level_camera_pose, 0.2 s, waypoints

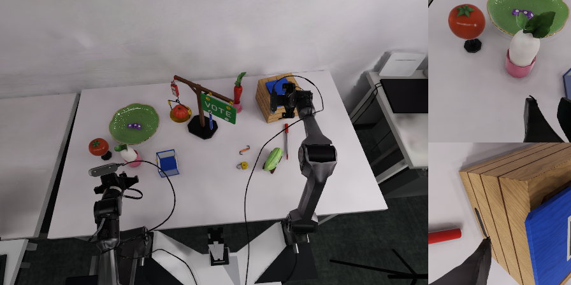R 300 881 702, 0 81 58, 0 -58 81, 99. L -367 830 329, -23 66 71, 96 2 29, 23. Camera 1034, -2 87 49, 100 3 0
R575720425500581558500442581099 L408708332477566571596502529023

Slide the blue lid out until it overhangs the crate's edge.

R574724427500583556500444583099 L408708332477566571596502529024
